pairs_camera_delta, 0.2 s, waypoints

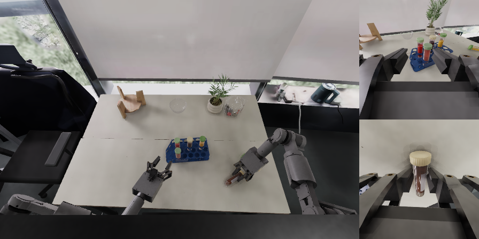R 311 304 918, -26 70 67, 50 69 -53, 27. L -75 206 842, 37 -48 80, 92 29 -25, 52. Base. Camera 945, -2 -60 -80

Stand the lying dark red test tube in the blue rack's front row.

R: position x=+0 y=+0 z=+0 rotation rx=-0.3 ry=+0.0 rz=+0.0 grip=-14 | L: position x=+0 y=+0 z=+0 rotation rx=+0.1 ry=+0.0 rz=+0.1 grip=+1 | base forward=+0 left=+0 turn_left=+0.0
